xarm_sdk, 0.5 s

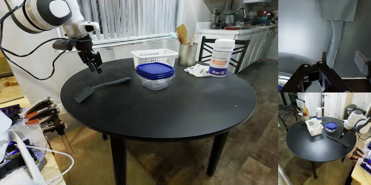R 419 50 108, 26 -1 -97, -12 99 -5, 55. Camera 137 -560 314, 60 65 -46, 73 -69 -2
arm.set_servo_cartesian([418.9, 50.3, 107.8, -177.3, 14.9, -172.2])
arm.set_gripper_position(535)

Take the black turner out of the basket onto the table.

arm.set_servo_cartesian([408.3, 47.1, 122.6, -177.0, 15.1, -170.9])
arm.set_gripper_position(531)
